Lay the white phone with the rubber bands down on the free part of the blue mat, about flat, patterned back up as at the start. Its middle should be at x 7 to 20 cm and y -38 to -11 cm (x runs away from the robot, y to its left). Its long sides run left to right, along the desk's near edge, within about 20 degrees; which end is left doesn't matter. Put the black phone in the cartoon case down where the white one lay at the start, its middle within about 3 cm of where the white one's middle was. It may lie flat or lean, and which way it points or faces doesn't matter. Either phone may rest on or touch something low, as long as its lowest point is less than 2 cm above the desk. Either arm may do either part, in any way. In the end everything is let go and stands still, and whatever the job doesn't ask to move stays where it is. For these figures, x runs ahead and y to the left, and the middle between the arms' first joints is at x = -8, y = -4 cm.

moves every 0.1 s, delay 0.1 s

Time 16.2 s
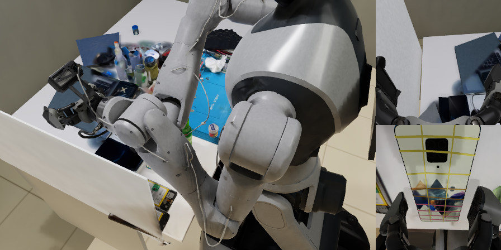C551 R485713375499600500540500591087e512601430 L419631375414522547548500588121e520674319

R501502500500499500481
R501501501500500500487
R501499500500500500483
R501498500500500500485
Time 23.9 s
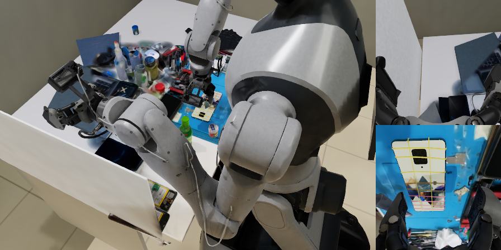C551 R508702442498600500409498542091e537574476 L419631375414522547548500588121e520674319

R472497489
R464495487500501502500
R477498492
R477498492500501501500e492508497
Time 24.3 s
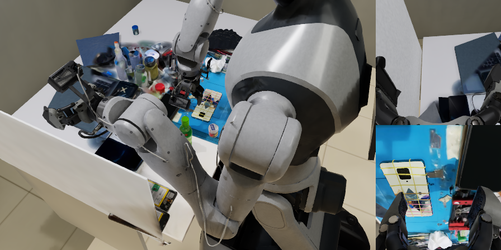C551 R497700438496600499410496543091e533576473 L419631375414522547548500588121e520674319

R472497489500501501500e490510495
R466496487500501503500
R478498491
R482499493
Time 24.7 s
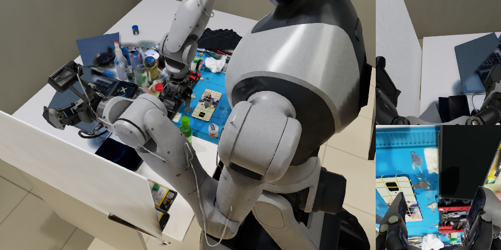C551 R487699434493600500411494545091e530578471 L419631375414522547548500588121e520674319

R483499494500501500500
R483498494
R487499494500501501500
R489500495
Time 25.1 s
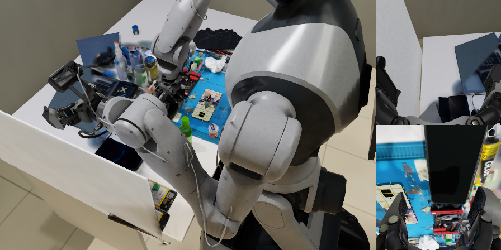C551 R480698432493600500411494546091e527579468 L419631375414522547548500588121e520674319

R491500497
R492500497
R493500497
R494500497
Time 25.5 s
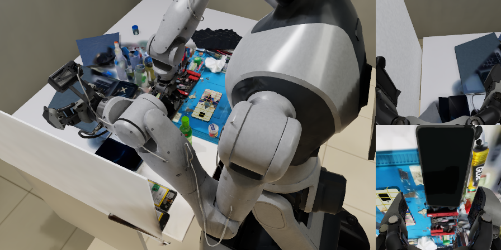C551 R477697431492600500412493546091e526580466 L419631375414522547548500588121e520674319

R494500497
R495501498500500501500
R497501499
hold
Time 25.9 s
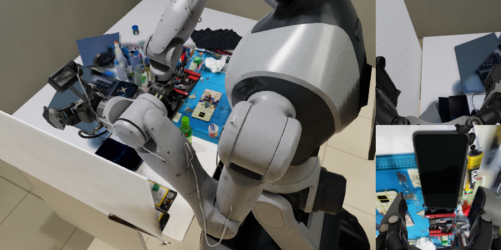C551 R475697430492600500412493546091e525581465 L419631375414522547548500588121e520674319

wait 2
R501515505501501500500
R502528511503501500500
R504522509
R503517504
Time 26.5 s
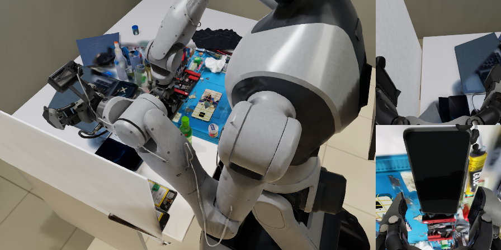C551 R475703432491600502412491547091e524584465 L419631375414522547548500588121e520674319

R500518504501500500500
R501517504501501499493
R500512502501501499493
R499506501500500500482
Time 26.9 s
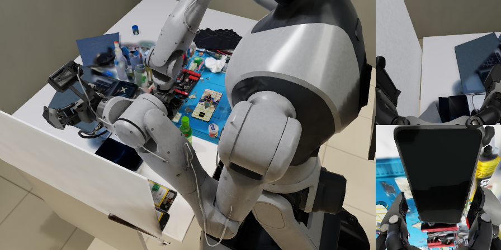C551 R475709434492600503412491547087e522588464 L419631375414522547548500588121e520674319

R500502500500500500485e500504503
R500500501500500500491
R501500501500500500493
R501500501500500500493
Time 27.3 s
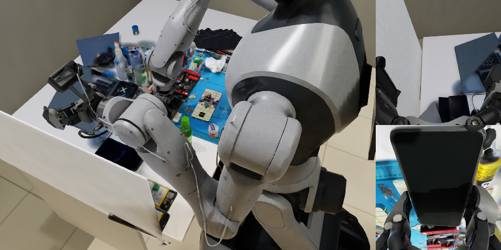C551 R475710434492600504412491547078e522590465 L419631375414522547548500588121e520674319

R501500500500500500493
R500500500500500500480
R500499500
R500491498500501499490
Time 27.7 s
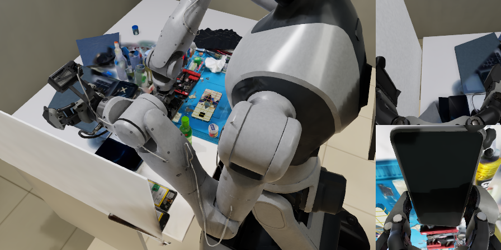C551 R475710434492600504412491547078e522589465 L419631375414522547548500588121e520674319

R500482496
R495473492499502499490
R493468490498504498490
R493479494499503499490
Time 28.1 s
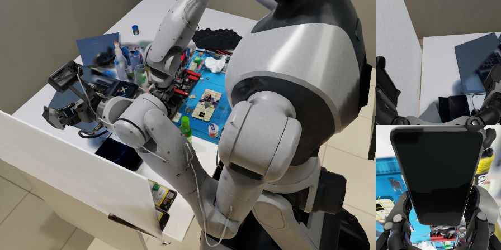C551 R475703431495600503413494549078e523586465 L419631375414522547548500588121e520674319

R494491499
R499498501
hold
hold
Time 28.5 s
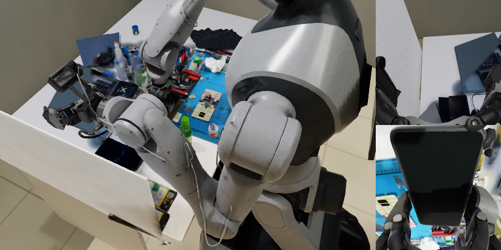C551 R474700430495600503414495551078e523585464 L419631375414522547548500588121e520674319

R493497487499507500490
R487495474499515500490
R483495466499518500490
R484496466499517499490
R484496466499517500490
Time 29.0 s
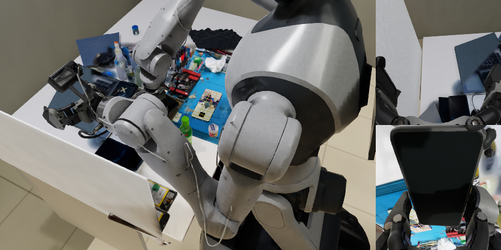C551 R469698421496600503427496568078e520587459 L419631375414522547548500588121e520674319

R484496465499517500490
R485496465499517499490e489520481
R484496465498518499490e490522481
R485497464497518500490
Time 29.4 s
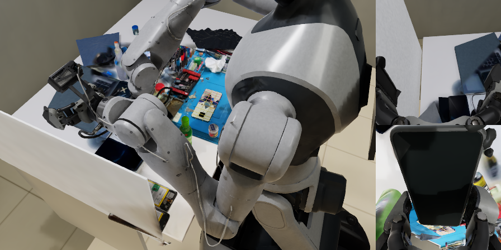C551 R462696408498600503448496585078e515593450 L419631375414522547548500588121e520674319

R485497465498517500490
R489497466499517499490
R492498466499518499490
R501500468499518499490e497518486
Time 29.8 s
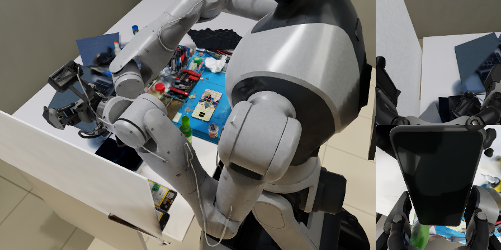C551 R457694395499600501473498596078e512599441 L419631375414522547548500588121e520674319

R509501470499517500490e498517494
R520504472497517499490
R527505474497517499490
R532506478498516499490
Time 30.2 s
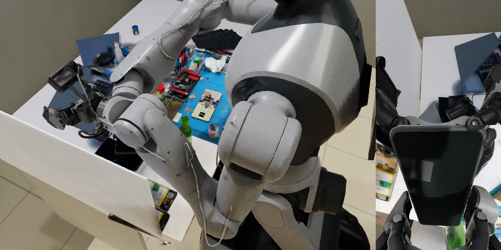C551 R461695385498600501500499600078e512604438 L419631375414522547548500588121e520674319

R534506481499514499490
R528505486498510499490
R525504492502512501490e502462483
R529504491502513501490e503469484
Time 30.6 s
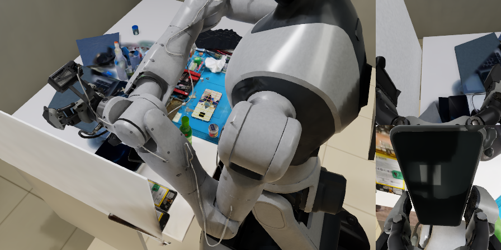C551 R473697377500600497520503598078e512602438 L419631375414522547548500588121e520674319

R526504492502510501490
R523509494502509501490
R524514491500510500490e500501494
R519522494500505499490e499504491
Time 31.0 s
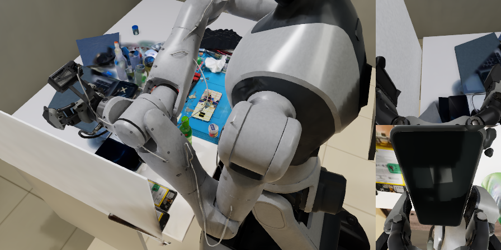C551 R482700373498600498537502593078e512596435 L419631375414522547548500588121e520674319

R509528501
R503528503
R503525501
R502517500
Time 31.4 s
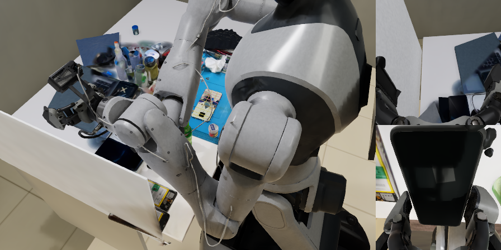C551 R486710373499600499539501592078e512600432 L419631375414522547548500588121e520674319

R501510500
R500504499499500500506
R500501499
R500497500500500500514
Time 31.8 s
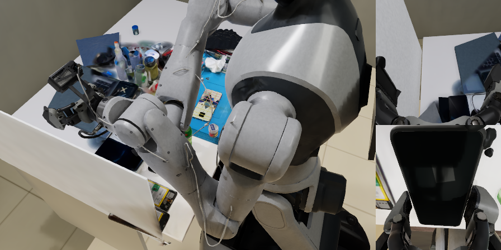C551 R486713372499600499538502592078e511602431 L419631375414522547548500588121e520674319

R500495499500500500513
R499483498500500500509
R498472496e503478498
R497480497e502483497
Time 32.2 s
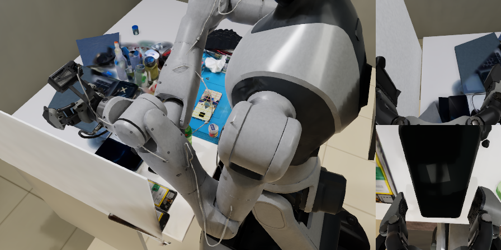C551 R486709371499600498539502592090e512600431 L419631375414522547548500588121e520674319

R498493500
R502500501
R502500501
hold
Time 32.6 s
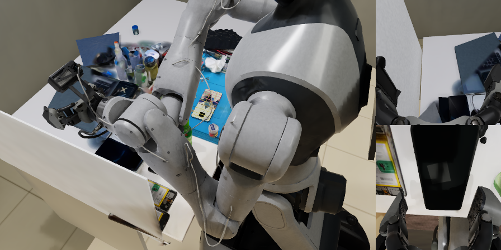C551 R486705371499600498539502592090e512596431 L419631375414522547548500588121e520674319

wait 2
R490488506501500502500
R480476511502500505500
R473469513502500507507
R474469514502500507506
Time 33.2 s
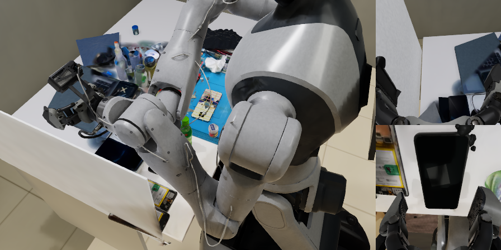C551 R481699374495600500538502592091e513592432 L419631375414522547548500588121e520674319

R473469514501500507507e508471500
R474469514501500507500e510470497
R482481510502500505500
R494493503
